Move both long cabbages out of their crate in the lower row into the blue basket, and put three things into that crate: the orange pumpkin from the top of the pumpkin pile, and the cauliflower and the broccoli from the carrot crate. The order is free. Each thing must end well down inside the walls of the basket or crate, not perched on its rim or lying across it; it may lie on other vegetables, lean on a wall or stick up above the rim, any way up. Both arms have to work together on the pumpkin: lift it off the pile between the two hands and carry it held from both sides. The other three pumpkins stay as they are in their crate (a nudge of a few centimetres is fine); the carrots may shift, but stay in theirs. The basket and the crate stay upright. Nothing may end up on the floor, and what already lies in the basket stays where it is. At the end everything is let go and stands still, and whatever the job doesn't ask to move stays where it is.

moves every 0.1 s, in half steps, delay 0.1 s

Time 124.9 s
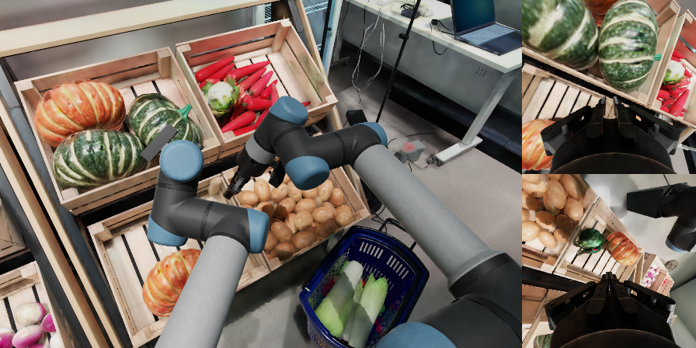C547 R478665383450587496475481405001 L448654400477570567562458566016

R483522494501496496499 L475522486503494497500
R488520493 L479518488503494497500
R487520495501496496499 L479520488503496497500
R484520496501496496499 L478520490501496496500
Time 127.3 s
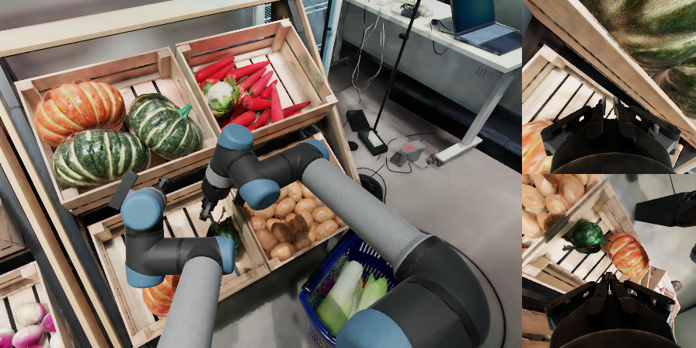C547 R460687382464593494487489402001 L426679393477570568545446571016

R481520499501496496499 L477526493
R483518500501496496499 L479524494501496496500
R483520500 L479524494500496496500
R483520500500496496499 L481526495
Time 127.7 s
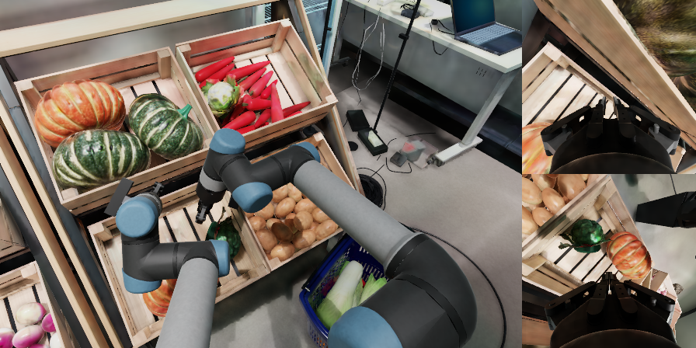C547 R456691381466594494489490401001 L422683392477570568543444571016

R483522500 L479528494500496496500
R483520500500498496499 L481528495
R483522500499498497499 L479528494500498496500
R483522500500498496499 L479528494499498497500
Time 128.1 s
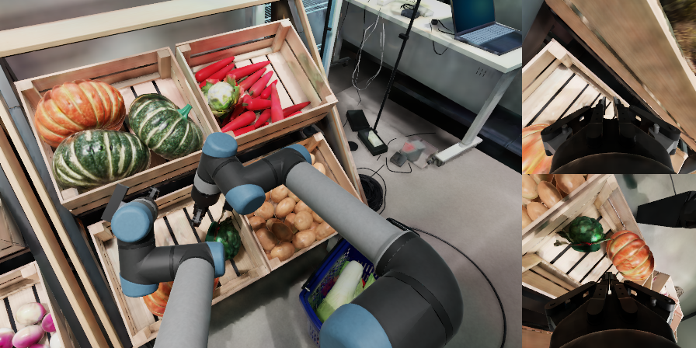C547 R453694381469595493490489401001 L419688391477570568540444572016

R483522500500496496499 L479528494498498495500
R484520498 L481526495
R484520498499498497499 L482526496498498495500
R486522497497500497499 L482526496
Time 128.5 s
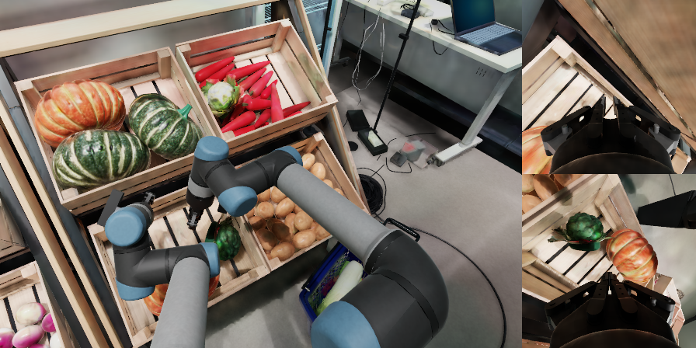C547 R450698381471595492491489401001 L415693391479572566538443573016

R486524497 L482530496497498497500
R486524497497498497499 L482530496497498497500
R486522497498498495499 L482530496
R486524497498498495499 L482528496498498495500
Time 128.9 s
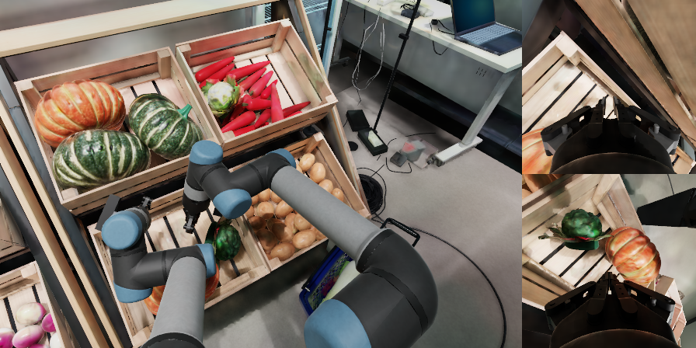C547 R448702381473596490492487401001 L412698390479573565536444575016

R486524497498500495499 L482528496
R486520497 L485524494
R488520498497500497499 L486524497497500497500
R489522496495500496499 L486528497495500496500
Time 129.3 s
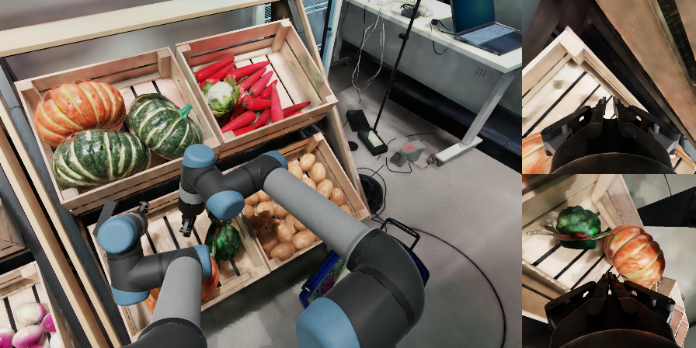C547 R445706380476596489492486401001 L410703389481574564535444575016

R488524498495502496499 L484530496493500495500
R486524497495502496499 L484530496495502496500
R486524497495502496499 L486530497495502496500
R487524495495500496499 L485530499495502496500
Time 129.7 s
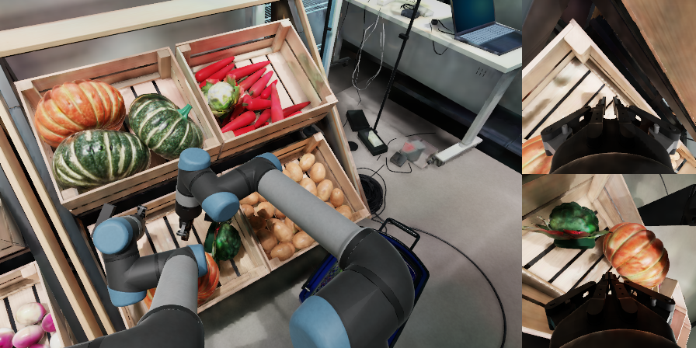C547 R443711379478597486490483402001 L408709389484577561534446577016

R491520496 L488522498
R491520496494502498499 L487522500497500497500
R490520498493504497499 L489526500495502496500
R489524496491504495499 L487530501493502495500
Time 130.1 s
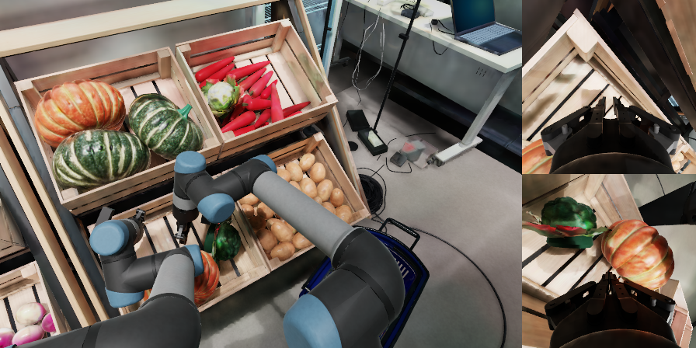C547 R441714379480596483489480403001 L406713389486579559533447578016

R489524496493502495499 L487530501493504497500
R489524496493502495499 L489528502493502497500
R493518497 L491522501494502498500
R494518500496502499499 L493518502497502497500
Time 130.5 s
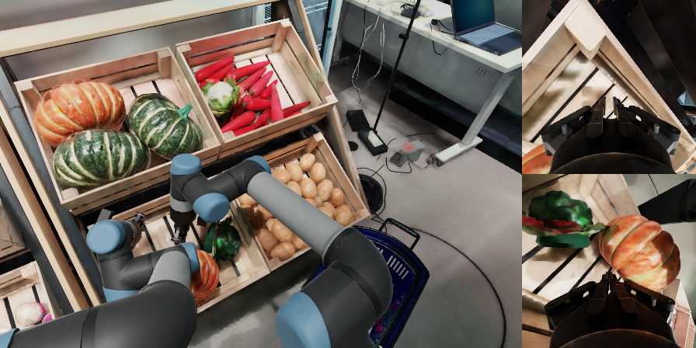C547 R439718378482596479487476404001 L404719389489582556533451580016

R494518500496502499499 L492520503
R493520502496504499499 L492520505496502499500
R494518500496502499499 L492518503
R493516502496502500499 L492516503496502499500
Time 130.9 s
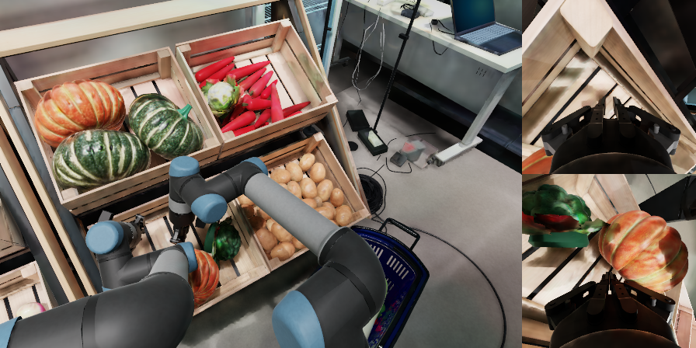C547 R438721378483596478485475404001 L403722390490584554534452581016

R494516500 L492516503
R496510500 L493512502
R499510504 L495510502
R499512504 L495508502
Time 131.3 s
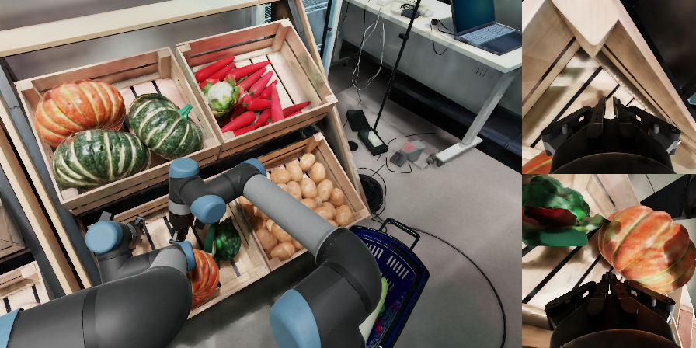C547 R437724378483596476485473405001 L402725390491584554534452581016

R498514506 L496510505
R498510506 L494508504
R498510506 L496508505
R498508506 L496506505
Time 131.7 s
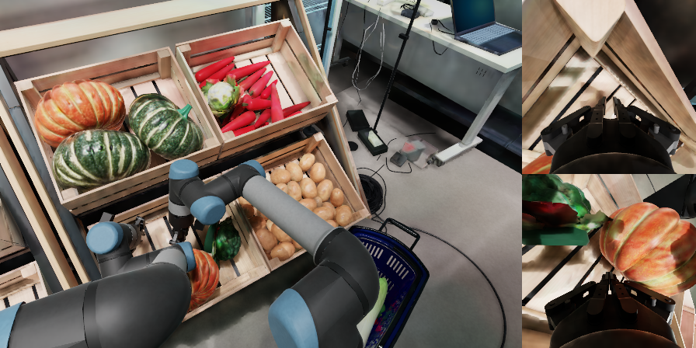C547 R437726379483596476485473405001 L402727391491584553534452581016

R498508506 L496506505
R499506504 L495504502
R500506504 L497504503
R500506504 L497502503
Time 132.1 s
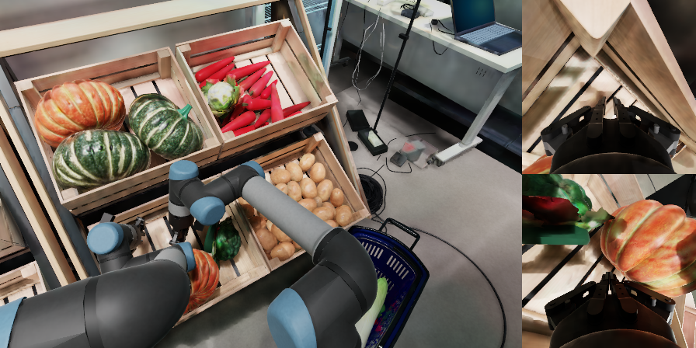C547 R436727380483596476485473405001 L402728391491584553534452581016

R500506504 L497504503
R500506504 L497502503
R500506506 L497502503
R500506506 L497502503
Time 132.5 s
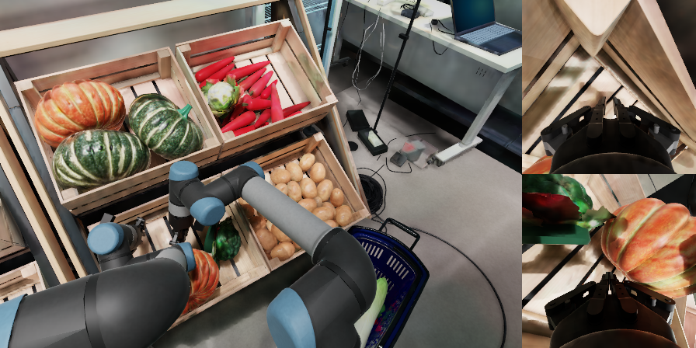C547 R436728380483596476485473405001 L402729392491584553534452581016

R500506506 L497504503
R500506504 L496504505
R500506506 L496502505
R500504506 L497502503
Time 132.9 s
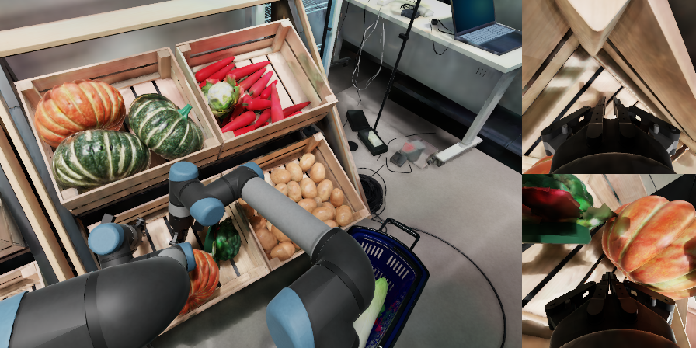C547 R436729380483596476485473405001 L401730392491584553534452581016

R500504506 L497502503
R502504505 L497502501
R503502503 L497500501
R503502503
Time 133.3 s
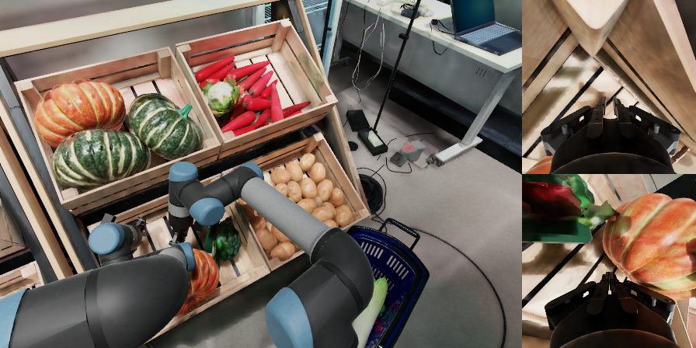C547 R436729381483596476485473405001 L401730392491584553534452581016

hold
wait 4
R503490499 L502486494
R506478496 L504474489
R507466492 L508456479
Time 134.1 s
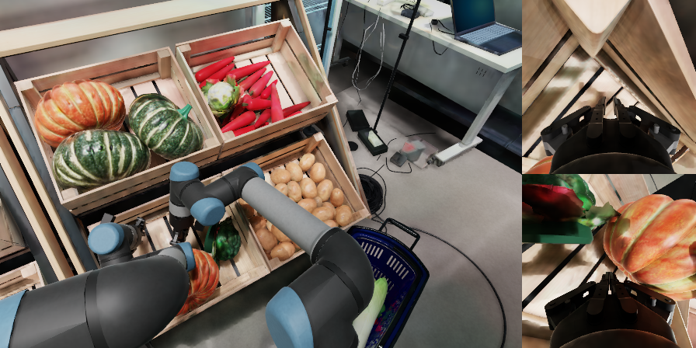C547 R436728381483595476485473405001 L401728392491584554534452581016

R509458493 L512448475
R512446492 L519424462
R514436490 L521406455
R515420489 L524390447
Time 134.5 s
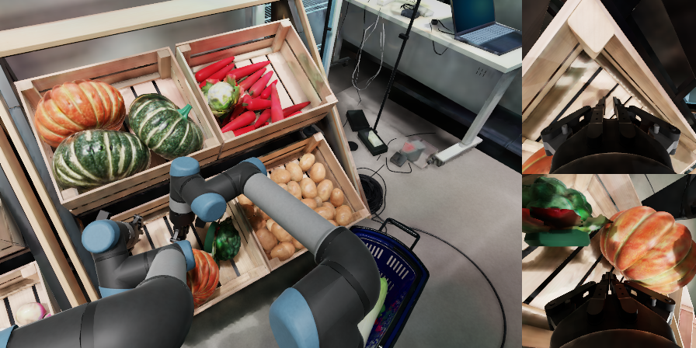C547 R438721379483595476484473405001 L404716386491584554534452581016

R517412489501502503499 L525386445
R520402499502506505499 L527384446
R522398510503510510499 L527382446
R524398522502512511499 L528380459499502502500
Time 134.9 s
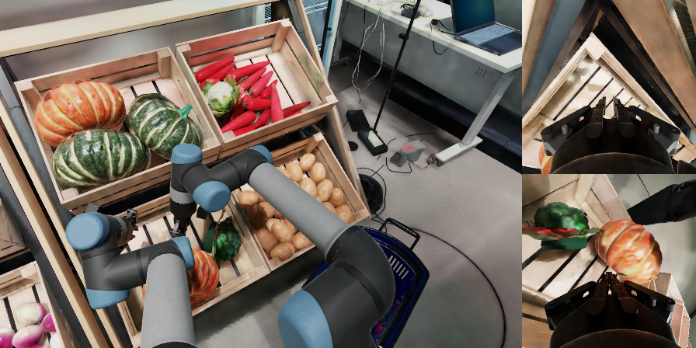C547 R442706379480595477482473405001 L408695376491584553534452581016

R524398526503514514499 L528376470500504504500
R524400528503514514499 L530374501500508506500
R523400530503516514499 L532376518501512509500
R523400530503516514499 L532378540500516511500
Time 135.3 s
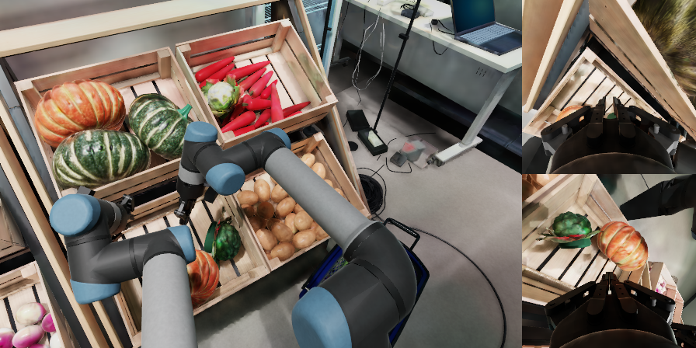C547 R446689384470593480477472407001 L414673374491584553539454580016

R523400530503516514499 L533380542500516513500
R523398530503516514499 L532380546500516513500
R522398532503516514499 L532382544498516512500
R524398533503516514499 L532384546498516510500
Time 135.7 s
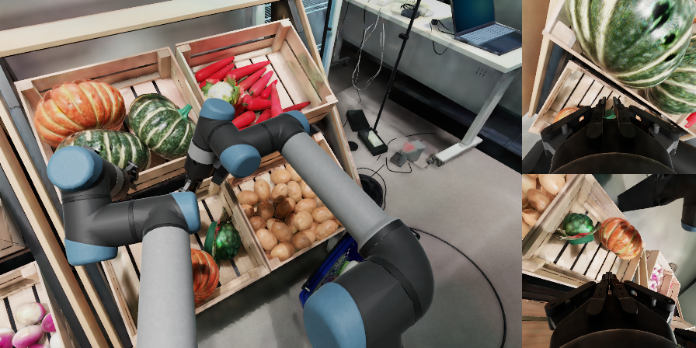C547 R450673389461591484469471409001 L419651382490583554550457575016

R525398531505514515499 L532384546498516510500
R525400531504516517499 L532384546500516513500
R523398530503516516499 L532384546500516513500
R523398530503516516499 L532384546498516512500
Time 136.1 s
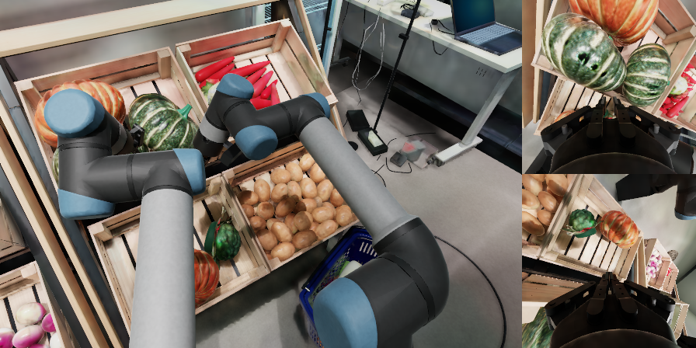C547 R454657395451587490463469412001 L425630391490583555561462570016

R523398530503514514499 L532386546498516510500
R516436519503510510499 L521428529499510508500
R508466507501504503499 L508472512500504504500
R501492498
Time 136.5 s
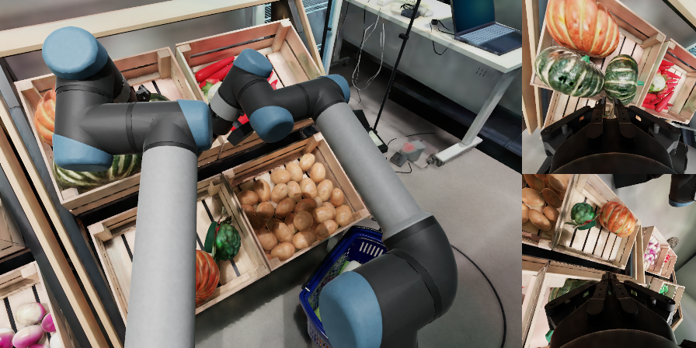C547 R457645399445584494460468414001 L429615397489583555567465566016

R501492498
R499496497
R499496497
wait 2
R500498504501502503499
R504498518502508505499
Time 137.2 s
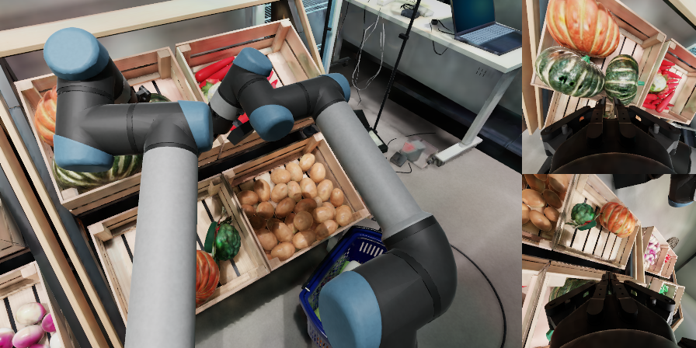C547 R457644400445584495460468414001 L429615397489583555567465565016

R508498541503514510499
R516498564504520512499
R524498584504526517499
R532500596503532520499
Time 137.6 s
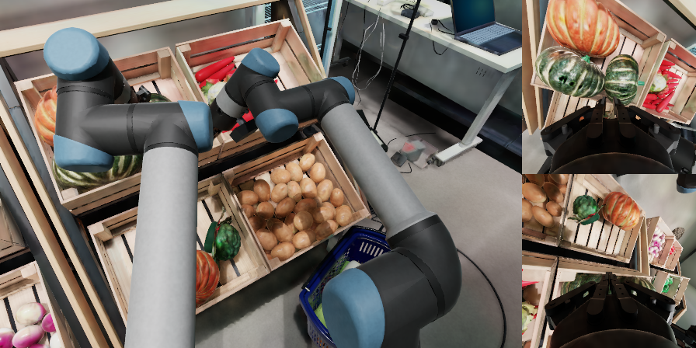C547 R459644409439579503453467418001 L429615397489583555567465565016

R542496604503534525499
R552492605505536527499
R561490604506536530499
R569488601506536530499
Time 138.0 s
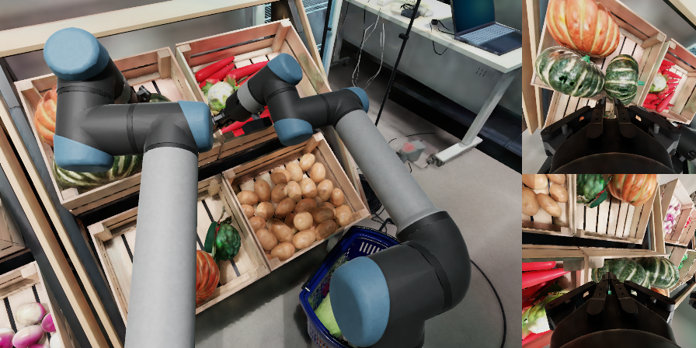C547 R468643428430568520442461429001 L429615397489583555567465565016

R576488593505532532499
R580488582505530532499
R583488568506528530499
R579488556505524527499
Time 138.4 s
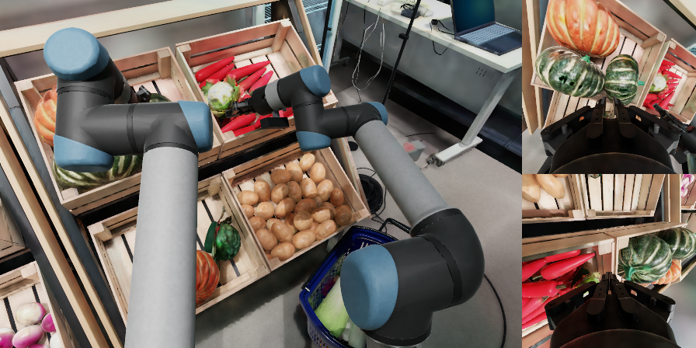C547 R481641444423552537437451439001 L429615397489583555567465565016

R576488543503520525499
R568490534504516523499
R557494524504514518499
R544496514503510514499
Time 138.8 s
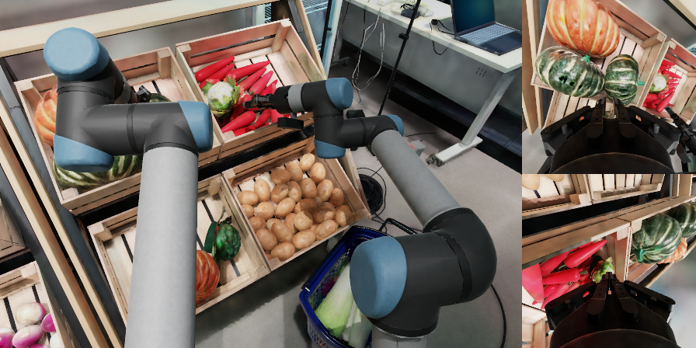C547 R493639451421539547439443445001 L429615397489583555567465565016

R529498509501506509499
R516498504
R506498500
hold
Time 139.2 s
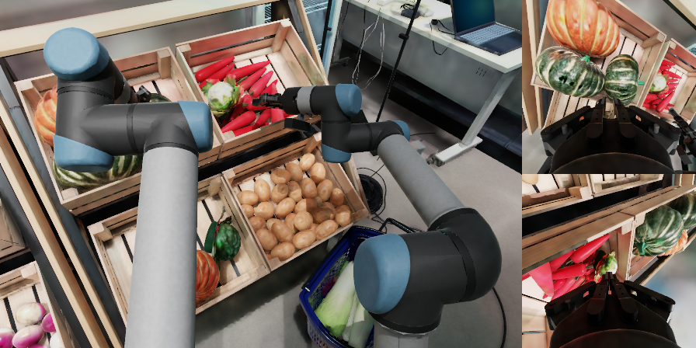C547 R497638452421536550439441446001 L429615397489583555567466565016

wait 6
L507498520499506502500
L526494567498518510500
L556492634496534522500
L591498688496546533500
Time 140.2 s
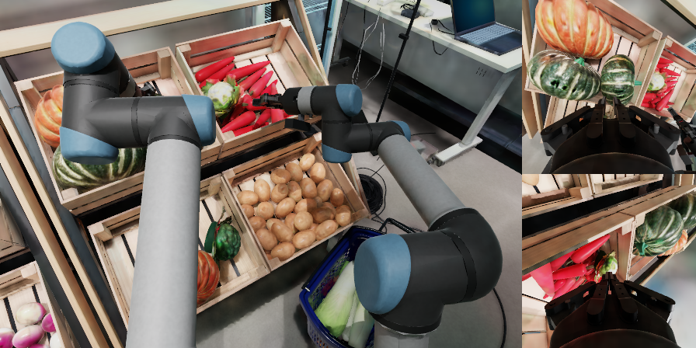C547 R497638452421536550439441446001 L433614407490583555575470559016

L624508720496556539500
L648524720496558539500
L653534701497554537500
L637538659497544531500
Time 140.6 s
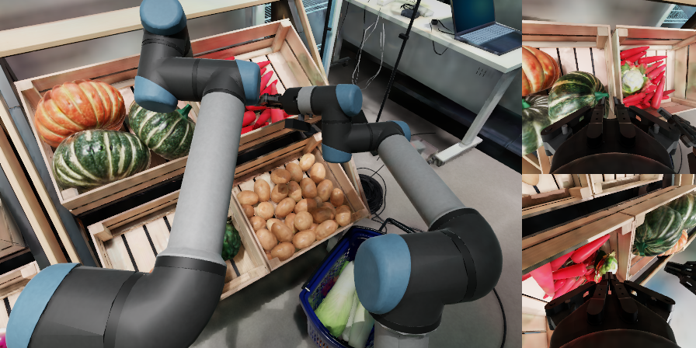C547 R497638452421536550439441446001 L458618446489582557595493529016

L596530602499528521500
L546516547501514509500
L511506515
hold
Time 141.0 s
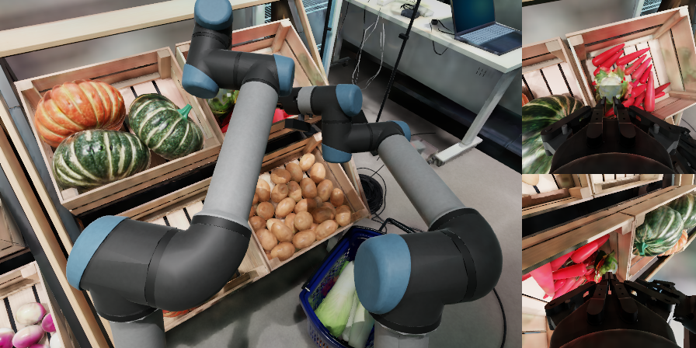C547 R497638452421536550439441446001 L470621458489581558599501516016

hold
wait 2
R493504502496498499499 L497502514
R487510501492498499499 L497506525499502497500
R482512504487498500499 L496508533500504496500
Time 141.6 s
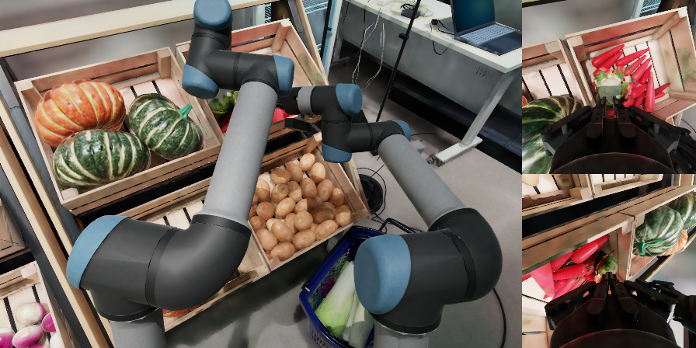C547 R496639452421538548439441447001 L470621460490581558599501516016

R480516503487498500499 L496508533500506496500
R479516505487498500499 L494508532501506496500
R478518502487496500499 L494508532
R478516502487498500499 L495508530500504496500
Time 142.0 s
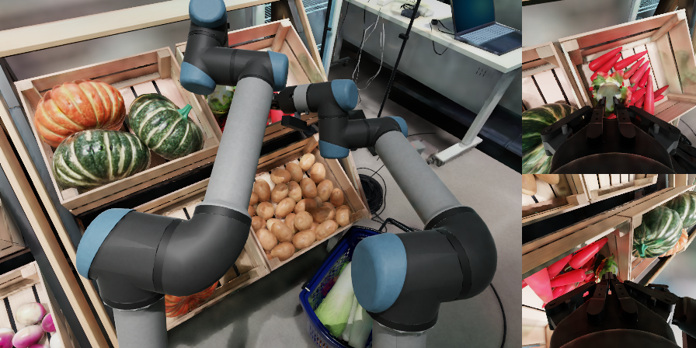C547 R494640452421541545440437451001 L469623466494581559599498513016

R478516502487496500499 L497508531
R477518504487498500499 L495508530500504496500
R477518504487496500499 L496510533501504496500
R475520503487498500499 L494510532501506496500
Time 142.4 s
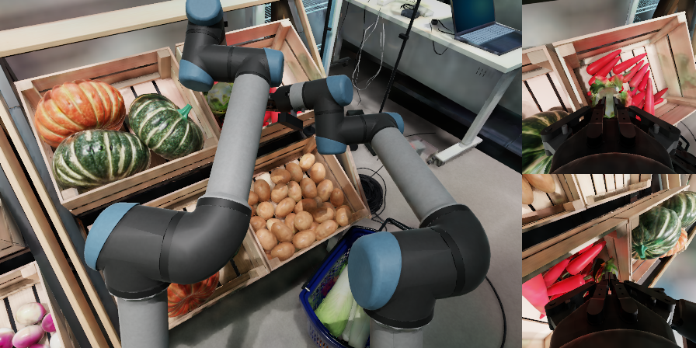C547 R491642452420544540440433456001 L468624471497581559599496510016

R475518503487498500499 L496510533501506496500
R475520503487498500499 L494510532500504496500
R482516504490498498499 L497508525
R482516504490496498499 L497510525499504497500
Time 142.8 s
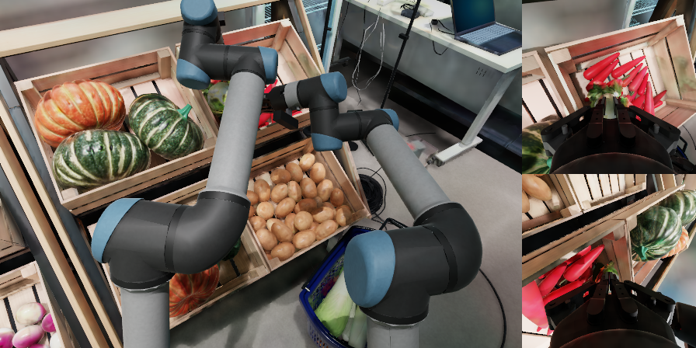C547 R487644453420547536441430460001 L467625477501581559599493508016

R480516503489496500499 L497512525
R475518503487496500499 L496514533501506496500
R476520502487498500499 L497514531500504496500
R476520502487498500499 L495514530500504496500
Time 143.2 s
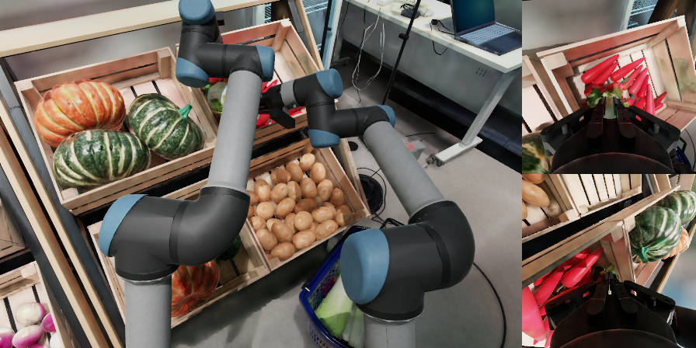C547 R485646453419550531441428464001 L467627482504580559600492504016

R482518502492498499499 L496510522
R482516504492498499499 L497512520501504498500
R482516504492498499499 L499512519501504496500
R480516503489498500499 L499514521
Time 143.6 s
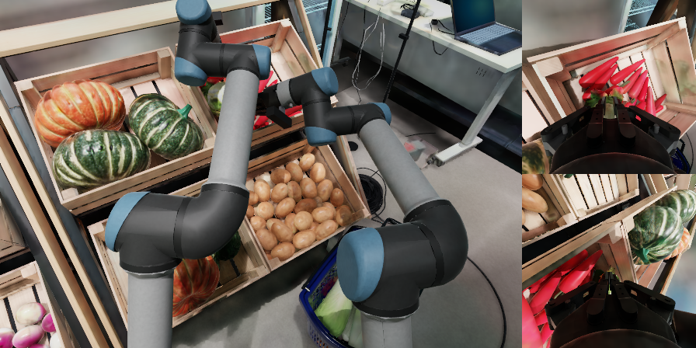C547 R482647453419552528441426467001 L467629486507580559599490502016

R482516502492498499499 L497512518500502496500
R485514501492498499499 L498512516
R485514501494498500499 L499512515
R487514501494498500499 L499512515501502498500
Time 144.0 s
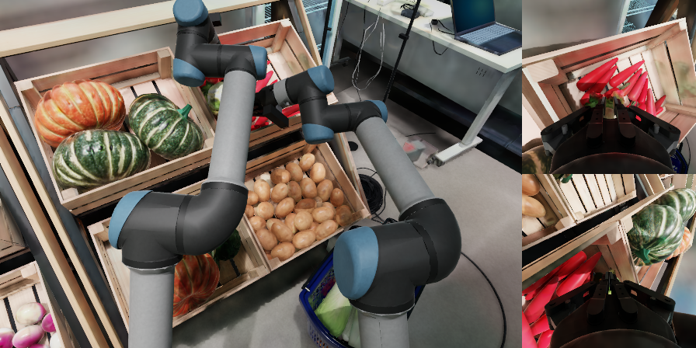C547 R480648453419553525442424470001 L467630489509580559599488501016

R487512501 L498510512
R489512502494498500499 L498508510
R487512501 L499508508
R489512502 L499508508498502499500
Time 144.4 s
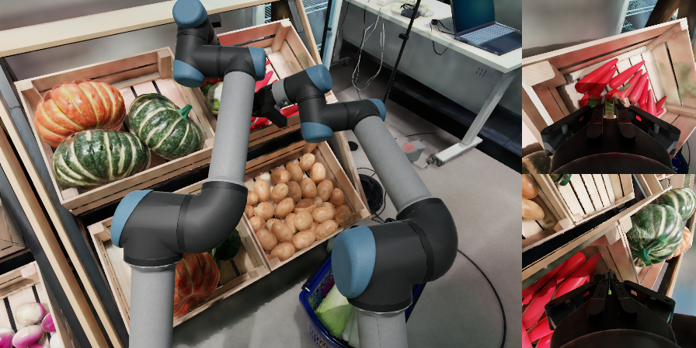C547 R479649454419553523442424472001 L467632490510580560599487500016

R489512502496498499499 L499510508
R490512503 L499508508501502498500
R489512500 L500508506
R491510501497500501499 L500506506
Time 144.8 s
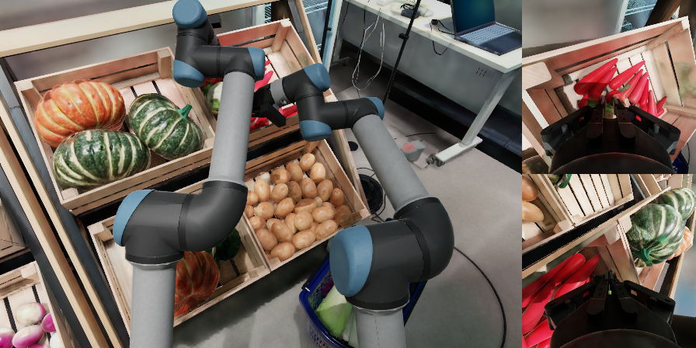C547 R478650454419554522442423473001 L467633492511579560599487499016

R491512501 L499504504
R491512501496500500499 L499504504
R491512501 L499506504499502497500
R491512501 L500504504
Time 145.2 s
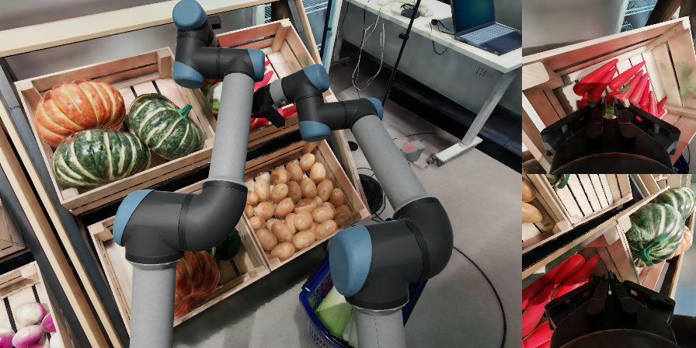C547 R478650454419554521442423474001 L467633492512579560599486499016

R491510501496498499499 L500506506
R491510501 L498506506
R491512501 L498508506
R491512501 L499508504
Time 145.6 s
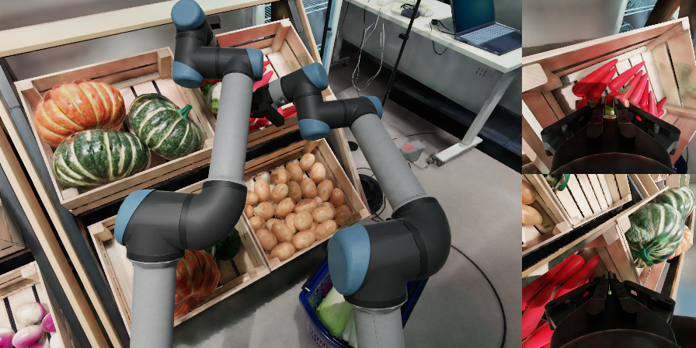C547 R477650454419554520442423475001 L466634493513579559599485498016

R491512501496498499499 L500508504
R491512501 L500506504
R491512501 L500506504
R493512502 L499504502
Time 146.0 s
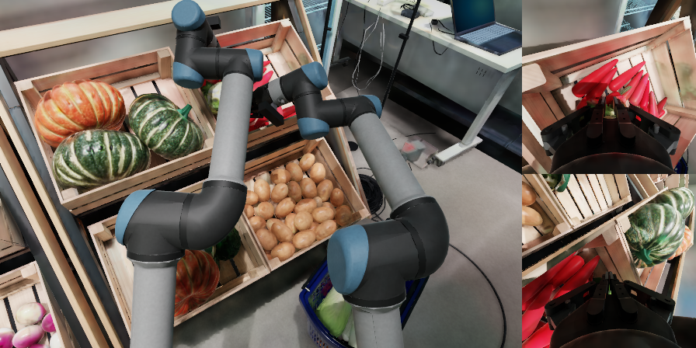C547 R477651454419555519442422476001 L466634494513579559599485498016

R496508500 L499504502
R497504501 L499504502
hold
hold
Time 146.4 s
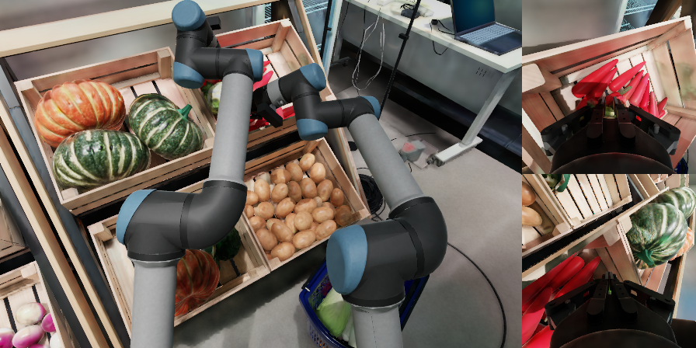C547 R476652454419555519442422476001 L466635494513580559599485498016

hold
hold
R491506501 L503510508
R482514504 L506518513
R474516505 L508524518
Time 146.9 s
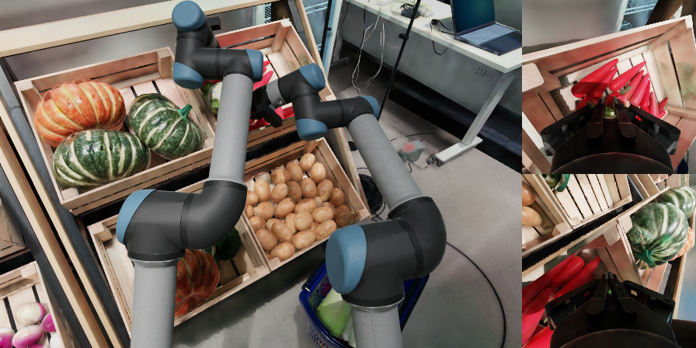C547 R475653454419555518442422476001 L467636495513580559599485498016

R481512506 L506516513
R483510504 L504516512
R485510505 L502516511
R483510504 L501518513
